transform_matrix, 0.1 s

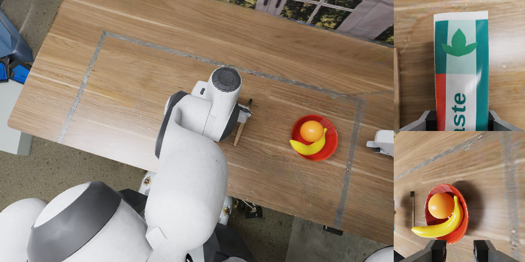R 539 -488 164, 0 54 -84, 0 -84 -54, 26. L 511 -9 62, -1 -2 -100, 5 100 -2, 37. Camera 291 -10 865, 16 5 -99, 34 -94 0
right matrix: 1.000 0.000 -0.002 0.539 0.001 -0.844 0.536 -0.488 -0.002 -0.536 -0.844 0.164; gripper: 0.026
left matrix: -0.999 0.049 -0.013 0.511 0.049 0.999 -0.018 -0.009 0.012 -0.018 -1.000 0.062; gripper: 0.037

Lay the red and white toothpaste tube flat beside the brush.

right matrix: 1.000 0.000 -0.002 0.539 0.001 -0.844 0.536 -0.488 -0.001 -0.536 -0.844 0.164; gripper: 0.025
left matrix: -1.000 -0.003 -0.007 0.523 -0.003 1.000 0.001 -0.009 0.007 0.001 -1.000 0.021; gripper: 0.033
